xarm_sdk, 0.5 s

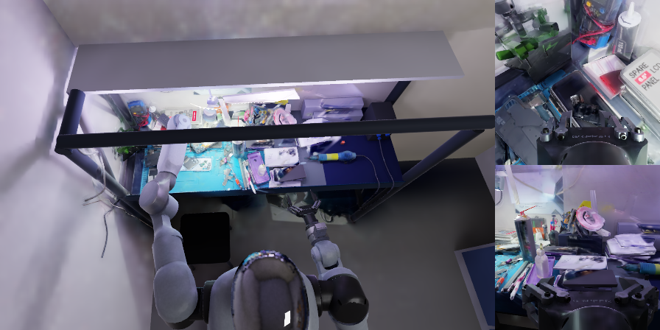R 415 -211 121, 95 16 -28, 16 -99 -3, 102. L 762 416 46, 32 42 -85, 79 -61 0, 44. Camera 9 39 1302, 42 -2 -91, -5 -100 0
right.set_servo_cartesian([414.5, -210.9, 120.8, -173.7, -73.9, 3.2])
right.set_gripper_position(850)
left.set_servo_cartesian([761.6, 415.8, 45.9, -179.9, -32.0, 52.3])
left.set_gripper_position(369)

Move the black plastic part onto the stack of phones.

left.set_servo_cartesian([761.5, 414.8, 44.6, -179.7, -32.1, 52.2])
left.set_gripper_position(466)
